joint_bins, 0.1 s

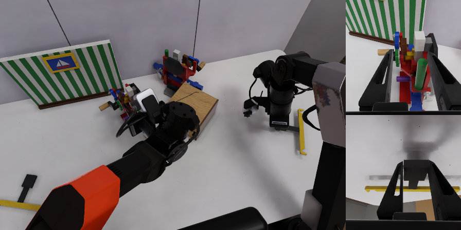R joints -3 121 -89 65 -16 -63, 314 -395 27, -15 -27 -95, 87 -49 1, 28. L joints -55 124 -89 -9 74 -26, 416 40 173, 91 37 -18, 37 -93 -3, 40. Camera 58 25 663, 51 -13 -85, -26 -97 0

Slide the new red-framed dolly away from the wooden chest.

128 129 129 127 128 128 1 128 130 125 129 128 127 112
